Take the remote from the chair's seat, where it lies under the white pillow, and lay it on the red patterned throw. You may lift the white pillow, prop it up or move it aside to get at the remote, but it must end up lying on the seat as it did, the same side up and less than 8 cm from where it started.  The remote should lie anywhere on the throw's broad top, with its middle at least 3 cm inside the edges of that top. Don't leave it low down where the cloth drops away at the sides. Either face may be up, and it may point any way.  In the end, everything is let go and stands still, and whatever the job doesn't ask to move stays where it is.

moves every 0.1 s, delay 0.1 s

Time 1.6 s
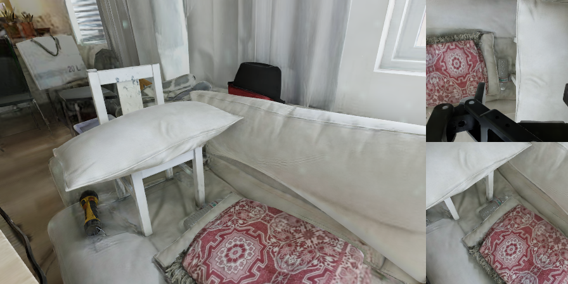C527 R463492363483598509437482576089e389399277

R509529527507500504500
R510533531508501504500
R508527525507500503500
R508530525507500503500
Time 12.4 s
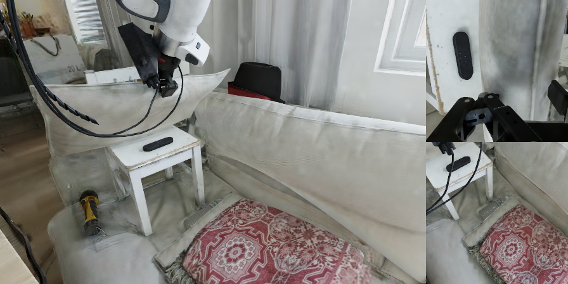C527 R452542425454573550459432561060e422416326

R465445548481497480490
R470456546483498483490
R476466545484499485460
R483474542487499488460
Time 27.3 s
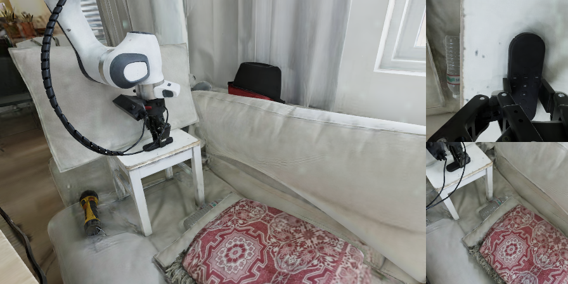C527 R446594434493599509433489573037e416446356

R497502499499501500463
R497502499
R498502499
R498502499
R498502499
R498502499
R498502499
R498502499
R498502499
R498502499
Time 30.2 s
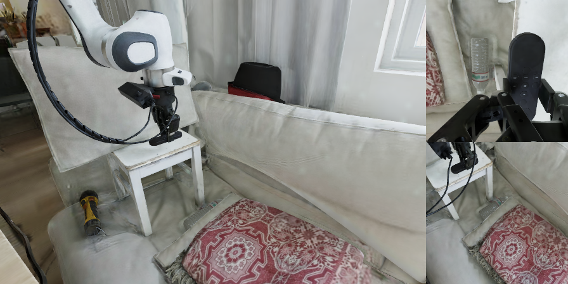C527 R458584419493600506436491576037e420435347

R525482465502496499490
R528484464503496499490
R528486464503497498490
R530488462503497498490
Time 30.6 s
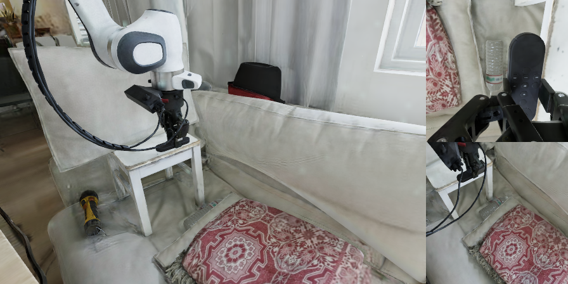C527 R465584410492600505436492576037e424433345

R523487470503497498490
R524490470504497499490
R526492469504497498490
R529496465504497498490
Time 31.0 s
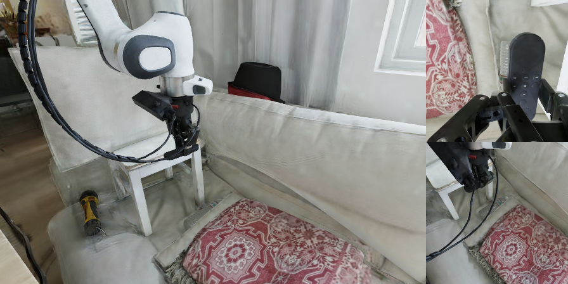C527 R472586402493600504436492576037e428433342

R524495472504497498490
R524499473504497499490
R526504474504497499490
R529509471504497498490
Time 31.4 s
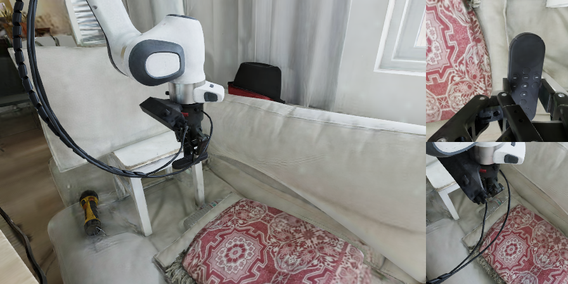C527 R480589392492600504435492576037e434434339

R525507476503497498490
R527509476503497498490
R529510477504497498490
R533512476504497498490
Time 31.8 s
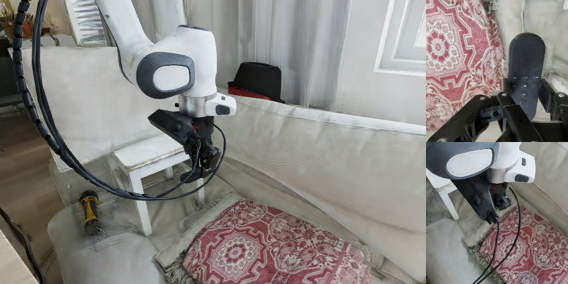C527 R485594384492600504435492576037e438437337

R530508481504498498490
R532509480504498498490
R533511480504498497490
R536513477504497497490
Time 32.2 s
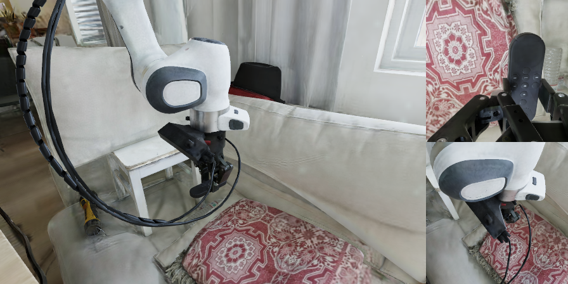C527 R492600375492600504435492576037e445442334

R531509482504497497490
R533510480504497497490
R534511479504497497490
R537513476503497497490
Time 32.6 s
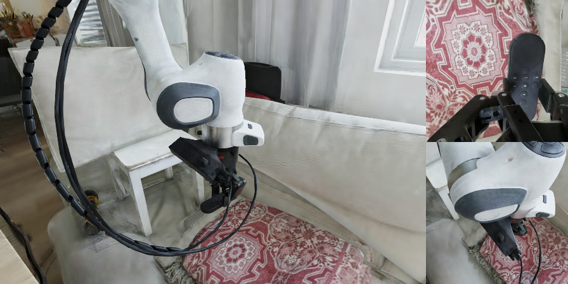C527 R499606368492600504435492576037e450446331

R533509481503497497490
R533514481503497497490
R533518481503497497490
R533521481503497497490
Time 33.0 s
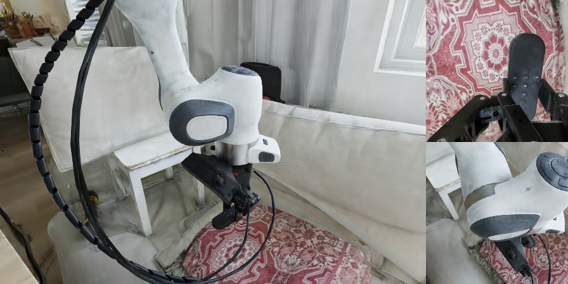C527 R505612360492600504436492576037e455453328

R528527486503497497490
R523529493503497497490
R519527499503497497490
R517523503503496496490
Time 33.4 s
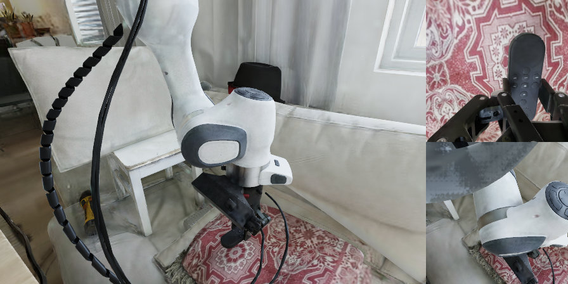C527 R508623356491600504436491576037e459461327

R517517504504496496490
R517509503504497496490
R517504502503497497490
R517501501503497497490
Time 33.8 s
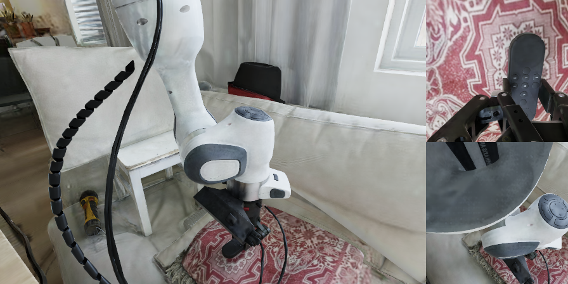C527 R508630356491600504436491576037e461468327

R516500501503497497490
R515500500503497497490
R514500500503497497490
R514501500503497497490
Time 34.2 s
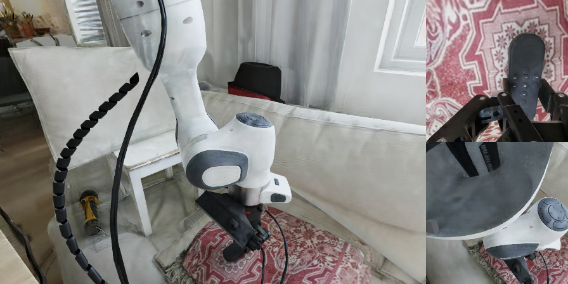C527 R509632357492600504436491576037e461470327

R515499500503497497490
R514498501503497497490
R514497501503497497490
R514497501503497497490
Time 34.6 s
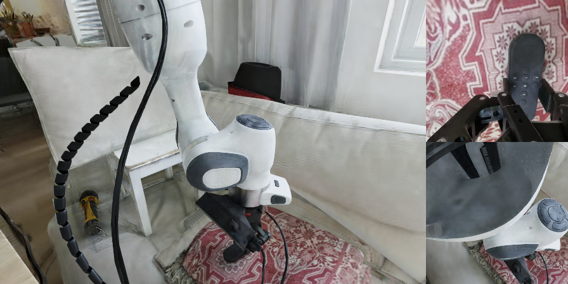C527 R509633356491600504436491576037e462471327

R514497501503497497490
R514497501503497497490
R514497501503497497490
R514497501503497497490
R514497500503497497490
R512497499502498497490
R508499498
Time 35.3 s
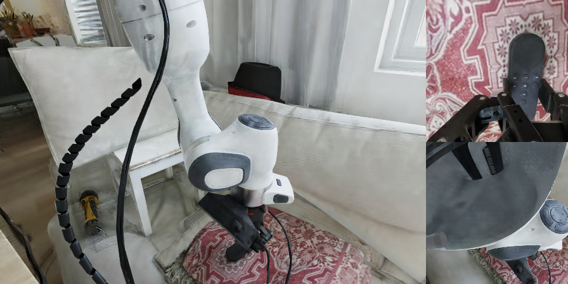C527 R511632357492600506434490575037e462471326

R505499498
R504500498
R503499498
R503498498
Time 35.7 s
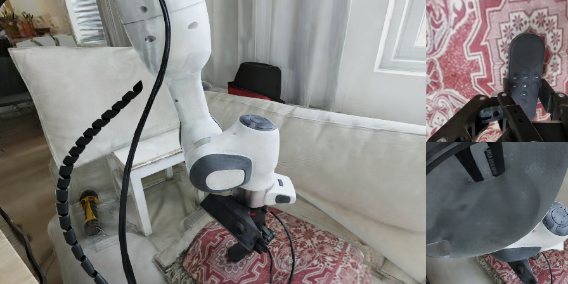C527 R512632357493600507434490574037e463472325

R503498498
R503498498
R503498498
R502498498
R502498498
R502498498
R501498497
R501498497500500499523
R501498497500500499523
R501498497500500500523
R501498496499500500517
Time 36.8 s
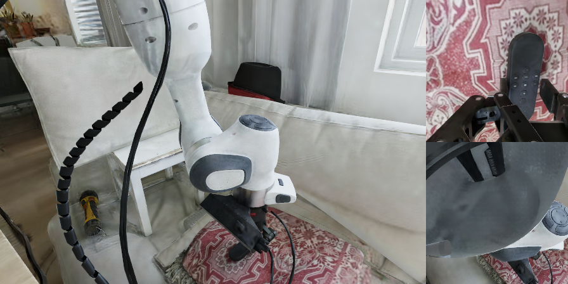C527 R512632358494600508433490574047e463472325

R501499494499500500508
R501499493
R500499493
R500499494
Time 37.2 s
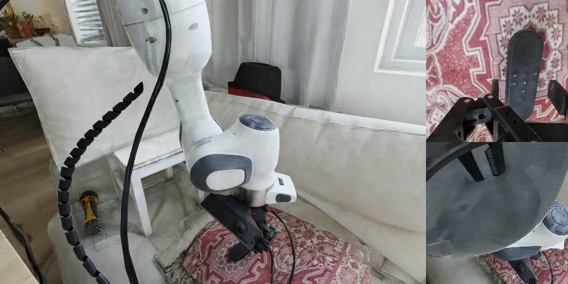C527 R513632358494600508434490574060e463471325

R499498494
R499498494
R499498494
R499498494
R499474495
R498451495
R491432502
R480418509498500501500
R475432508
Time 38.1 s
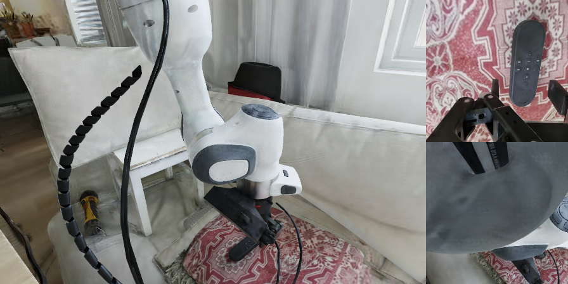C527 R516625359497600508433492574060e462466325

R461435516496501502500
R452439522495502502500
R445437528495503502528
R453449520495503502528
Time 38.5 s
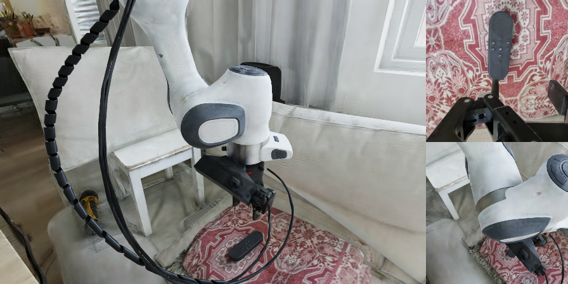C527 R511609366498600508431493572061e456452328

R453445520495504502526
R453442520495504501517
R451437524495504501508
R447432529495504501500
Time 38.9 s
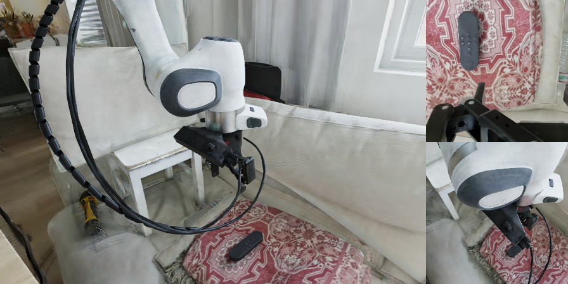C527 R501597376499600505431495572089e445441333

R456446518496504501500
R456446517496504501500
R455445516496505501500
R452440521495505501500
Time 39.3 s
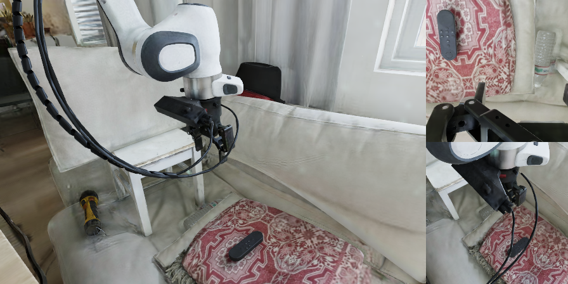C527 R492583387501600503431498572089e433431336

R447435527495505501500
R445432529496504500500
R445433528496504500500
R446434526496504500500
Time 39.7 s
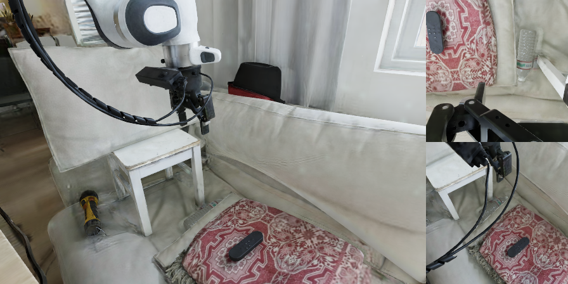C527 R481567399502600500431501573089e422423335

R448436525496505500500
R450436526496505500500
R452437529496505500500
R453437531496505500500
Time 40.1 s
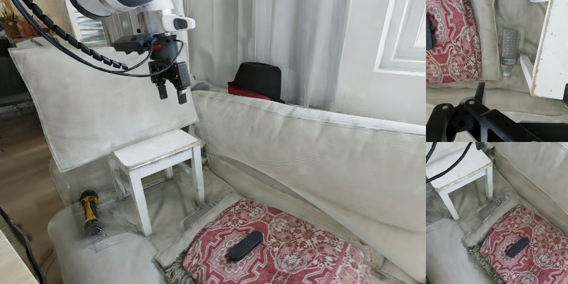C527 R466548412504600498432504573089e412415331

R454439533496504500500
R455440534496504500500
R455442536496504501500
R455443538497504501500
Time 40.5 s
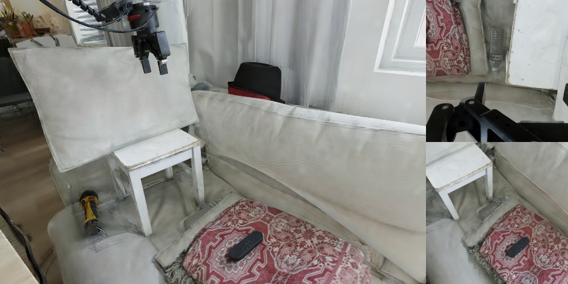C527 R456533423505600497432506573089e407413329

R456445540497504501500
R456446541497504500500
R459456538496504500500
R462468536495504499500
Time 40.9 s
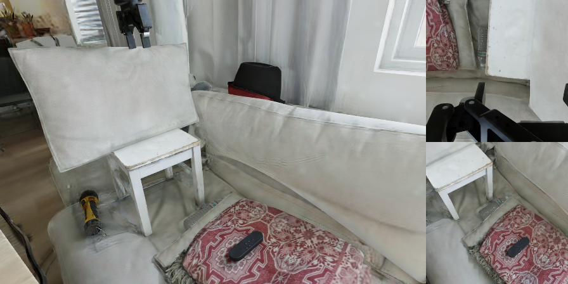C527 R444517436504600497433505574089e403413331

R465477535495504498500
R466487535494504497500
R465492536493504497500
R463495537492504497500
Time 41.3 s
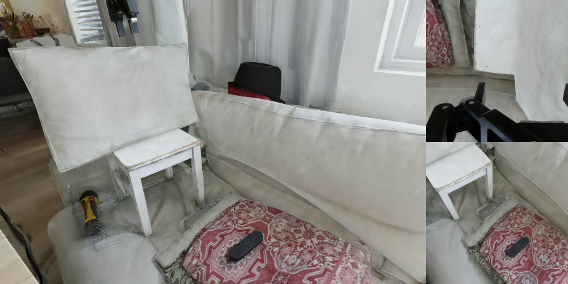C527 R434510448507600493433509574089e401418338

R471497528493504497500
R471499529493504497500
R470500530493504496500
R467499533493504496500
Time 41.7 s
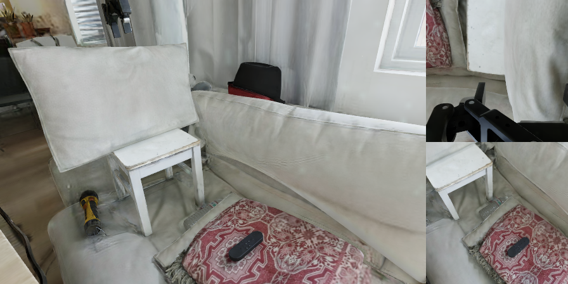C527 R428510456509599489434515574089e399426347

R469511529493504496500
R474520523494504496500
R482521515496504497500
R489520507497503498500
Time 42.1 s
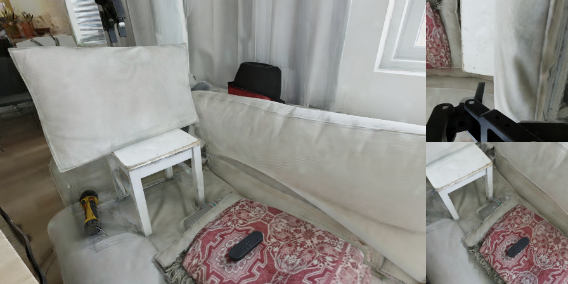C527 R421515464512598483436521574089e397437356

R492515500498503499500
R493510496499503499500
R493506496499503500500
R493505495
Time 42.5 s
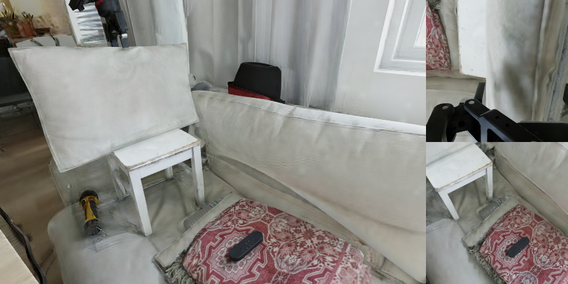C527 R421522465513597481436523573089e397443359

R493506495
R492506495
R491506494
R491506494
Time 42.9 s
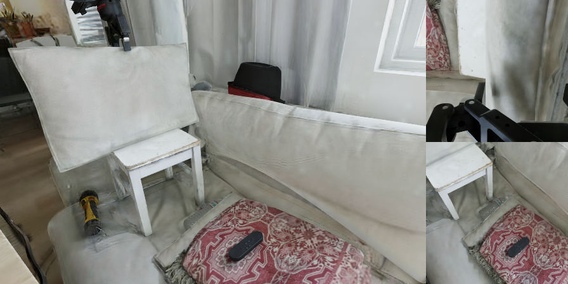C527 R422525465513597481436523573089e397444359

R491504493
R491501494
R490498494
R490497494
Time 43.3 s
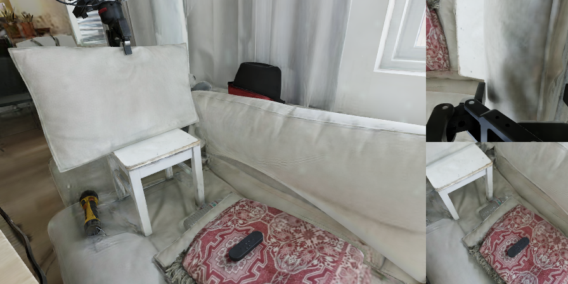C527 R422527464513597481436523573089e397444359

R490496495
R490496494
R490496494
R490496494
R490496494
R490495494
R490495495
R490494495
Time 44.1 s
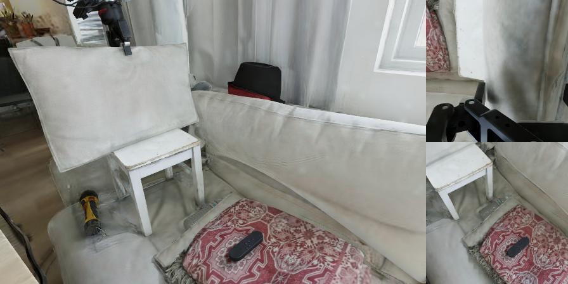C527 R422528464513597481437523574089e397444359

R492494495
R493494495
R493495495
R493495495
R493495495
R493495495
R493494495
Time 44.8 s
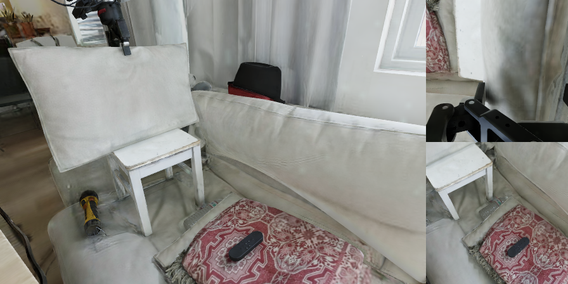C527 R421528464513597481437523574089e397444359

R494495496
R494496496
R495497497
R495497497
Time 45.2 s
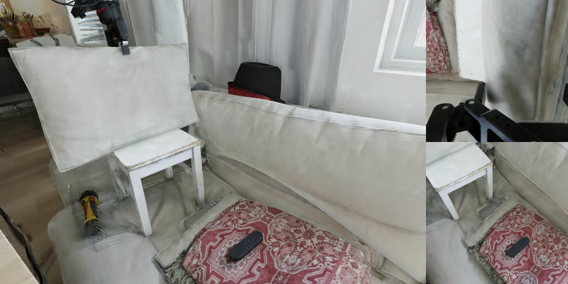C527 R421527464513597481438523574089e397443359

R495497497
R495497497
R495497497
R495497497
R495496497
R496496498
R497497498
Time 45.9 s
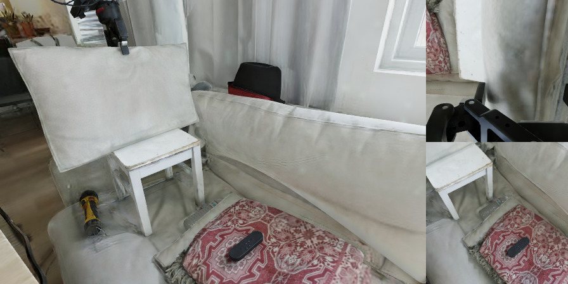C527 R420527463513597481438523575089e397443359

R498499499
R499500499
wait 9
R498507500
R498514500
R498514501500500500489
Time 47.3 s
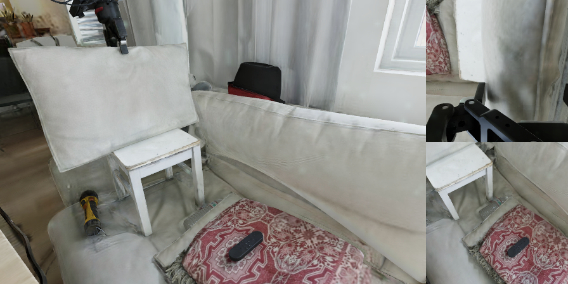C527 R420527463513597480438523575089e396442358

R499510501501500500489
R500506502501500500492
R500503502
R500501502
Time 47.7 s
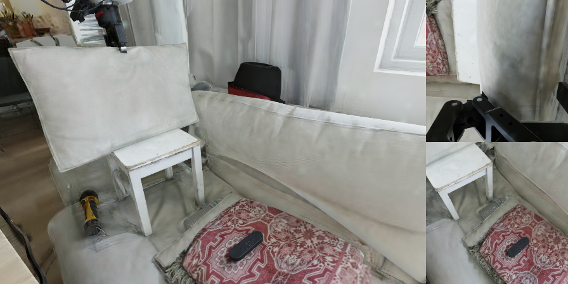C527 R419530463513597481438523575077e396442358

hold
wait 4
R500499501500500500488
R500498501500500500488
R500497502500500500474
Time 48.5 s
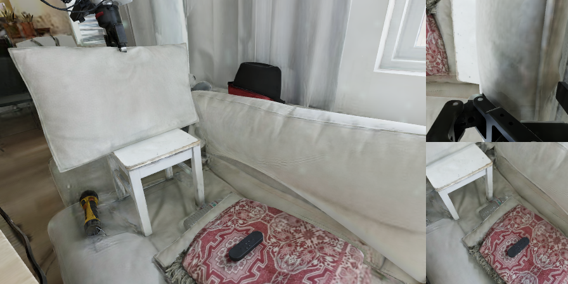C527 R419530463513597481438523575072e396442358

R500497500499500500483
R500498500499500500460
R501499500499500500460
R501499500499500500460
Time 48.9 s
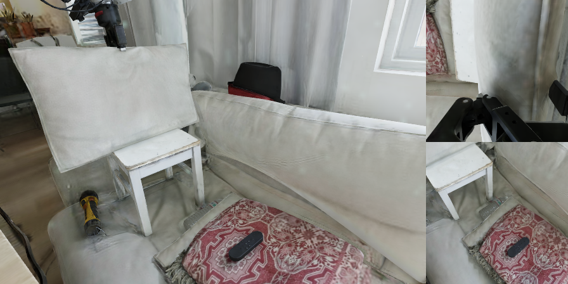C527 R419529464513597482438522575062e396442358

R501499500499500500460
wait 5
R505490495500500501490
R510481490502500502490
R517476482507501507490
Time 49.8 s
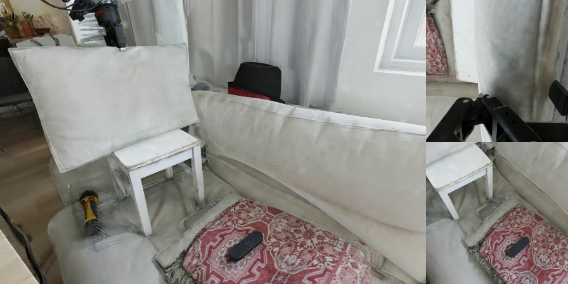C527 R419529463513597482438522575062e397440357

R523472474513501512490
R527472466518500516490
R527473458520499518490
R525480450521500518490
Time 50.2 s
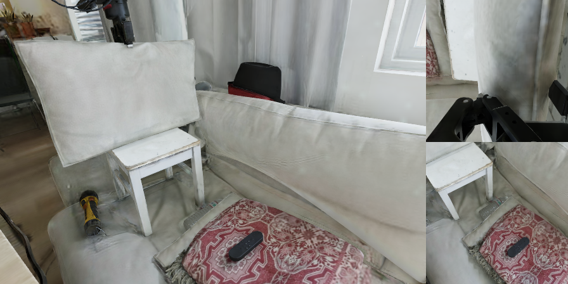C527 R427525461502600492439508579062e401432351

R522486447522500517490
R511490457517499511490
R510495458517500509490
R509498460518500510490
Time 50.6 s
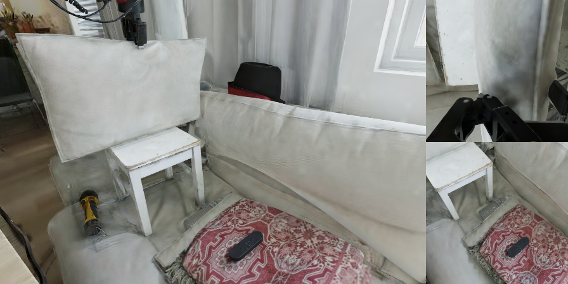C527 R437523450485598509442484580061e408419338

R507497469516500508490
R514501466517501508490
R517504465519501508490
R514504469517501506490
